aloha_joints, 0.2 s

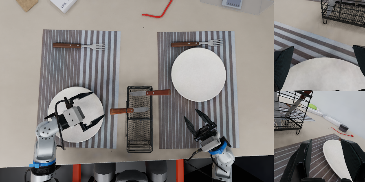R joints 5 -36 -5 2 23 -31 44, 273 -170 85, 74 67 5, 60 -70 39, 40. L joints -10 46 6 -5 -21 16 -62, 292 153 66, 48 -78 -41, -87 -49 -10, 82. Camera 302 17 713, 7 0 -100, 4 -100 1
[-0.168, 0.805, 0.109, -0.087, -0.371, 0.287, -1.075, 1.00, 0.095, -0.628, -0.093, 0.040, 0.398, -0.546, 0.759, 0.49]

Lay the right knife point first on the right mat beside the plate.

[-0.168, 0.805, 0.109, -0.087, -0.371, 0.287, -1.075, 1.00, 0.094, -0.570, -0.044, -0.061, 0.522, -0.423, 0.724, 0.50]
